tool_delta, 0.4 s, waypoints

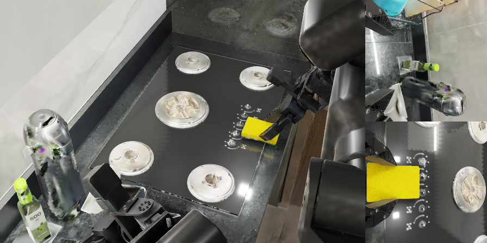R 255 981 998, -47 86 18, 36 1 93, 69. L -210 781 525, -69 58 42, 52 0 85, 103. Camera 1019, 0 69 73, 100 0 0

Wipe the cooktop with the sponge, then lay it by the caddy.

R500496498500500500489
